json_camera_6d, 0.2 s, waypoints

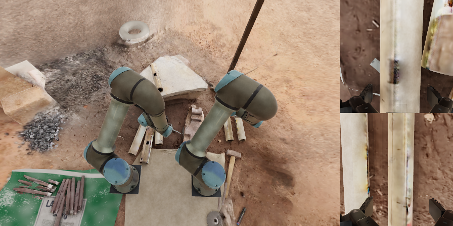R 455 23 1359, -1 49 87, -100 -4 1, 87. L -88 81 1406, -1 47 88, -100 2 -3, 86. Camera 1287, 1 -50 -87
{"right": {"position": [0.455, 0.023, 1.359], "rotation": [-0.037, 0.872, -0.489, -0.999, -0.036, 0.013], "gripper": 0.087}, "left": {"position": [-0.088, 0.081, 1.406], "rotation": [0.030, 0.883, -0.469, -0.999, 0.021, -0.025], "gripper": 0.086}}

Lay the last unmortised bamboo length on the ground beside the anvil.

{"right": {"position": [0.455, 0.023, 1.359], "rotation": [-0.037, 0.872, -0.489, -0.999, -0.036, 0.012], "gripper": 0.088}, "left": {"position": [-0.088, 0.081, 1.406], "rotation": [0.030, 0.883, -0.469, -0.999, 0.021, -0.025], "gripper": 0.045}}
